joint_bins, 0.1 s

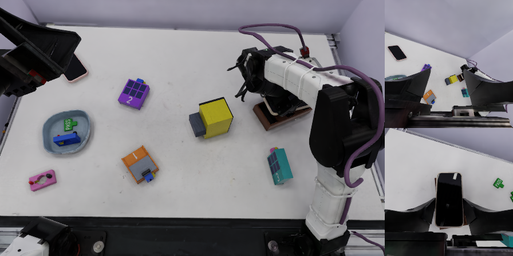R joints 18 123 93 -65 59 93, 411 -305 73, 22 -83 -51, -96 -29 5, 75. L joints -17 48 72 -29 -4 -35, 269 214 416, 97 -22 -9, -13 -83 55, 95. Camera -2 8 698, 44 -3 -90, 0 -100 3

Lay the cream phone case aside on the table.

129 139 146 141 126 107 91 128 128 128 128 128 128 254
